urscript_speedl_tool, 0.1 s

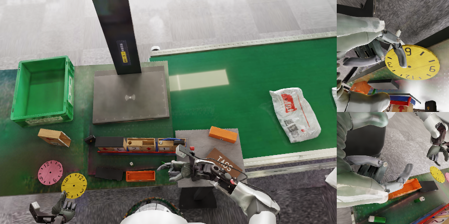R -13 1090 214, -71 -25 -66, -69 45 57, 71, tips 22 101 125, 22 184 122, 2 108 56, -15 114 66, -36 110 60. L -512 1229 150, 17 -1 99, 28 -96 -6, 43, tips 21 -107 127, 23 -162 127, 2 -109 60, -15 -115 69, -37 -114 64. Camera 1300, -1 90 43, 100 1 0

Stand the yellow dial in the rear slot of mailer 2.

speedl(in_tool([0.000, 0.000, 0.000, 0.00, 0.00, 0.00]), a=5) # right
rq_move(47) # right
set_thumb([0.000, 0.000, 0.000]) # right
set_index([0.000, 0.000, 0.000]) # right
set_middle([0.000, 0.000, 0.000]) # right
set_ring([0.000, 0.000, 0.000]) # right
set_little([0.000, 0.000, 0.000]) # right
speedl(in_tool([0.005, -0.026, -0.129, 0.12, 0.39, -0.48]), a=5) # left
rq_move(136) # left
set_thumb([0.000, 0.000, 0.000]) # left
set_index([0.000, 0.000, 0.000]) # left
set_middle([0.000, 0.000, 0.000]) # left
set_ring([0.000, 0.000, 0.000]) # left
set_little([0.000, 0.000, 0.000]) # left
